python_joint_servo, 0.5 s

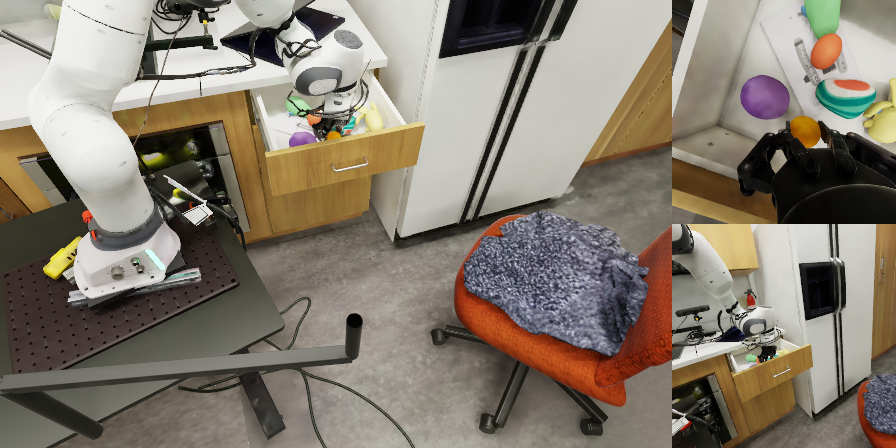R joints 10 34 3 -117 23 153 73, 569 162 34, 0 22 -98, 99 17 4, 51. Camera 84 -683 829, 32 54 -78, 86 -51 0
arm.servo_j([0.181, 0.598, 0.049, -2.049, 0.395, 2.670, 1.279])
arm.gripper.move(0.051)

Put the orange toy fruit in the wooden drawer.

arm.servo_j([0.208, 0.666, 0.026, -1.991, 0.369, 2.682, 1.310])
arm.gripper.move(0.010)
